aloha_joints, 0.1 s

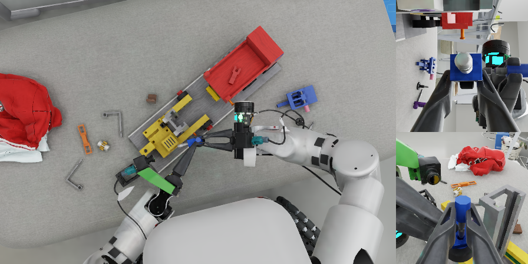R joints -62 -42 97 6 47 12 -36, 262 -19 153, 22 97 -5, 97 -22 8, 9. L joints -18 25 -56 1 -110 -16 -9, 254 6 114, 73 -69 -1, -1 -2 100, 19. Camera 204 9 1023, 9 -3 -100, -22 -97 1
[-0.316, 0.436, -0.972, 0.014, -1.915, -0.273, -0.154, 0.46, -1.083, -0.734, 1.700, 0.101, 0.824, 0.215, -0.631, 0.21]

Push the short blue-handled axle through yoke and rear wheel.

[-0.316, 0.436, -0.972, 0.015, -1.915, -0.272, -0.154, 0.00, -1.075, -0.721, 1.703, 0.127, 0.817, 0.220, -0.645, 0.00]
